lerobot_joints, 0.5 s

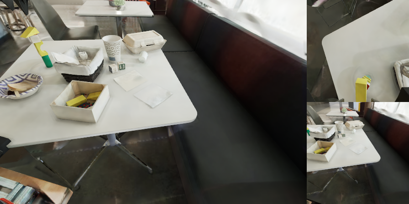R joints 13 110 117 -64 -4 14, 422 122 243, 51 20 -84, 6 -98 -19, 50. Camera -58 -499 391, 71 15 -68, 25 -97 5
{"j1.pos": 13.1, "j2.pos": 109.7, "j3.pos": 116.6, "j4.pos": -64.4, "j5.pos": -4.2, "j6.pos": 14.2, "grip.pos": 67}

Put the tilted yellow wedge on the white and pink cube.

{"j1.pos": 12.9, "j2.pos": 109.0, "j3.pos": 117.1, "j4.pos": -65.3, "j5.pos": -4.4, "j6.pos": 14.3, "grip.pos": 68}
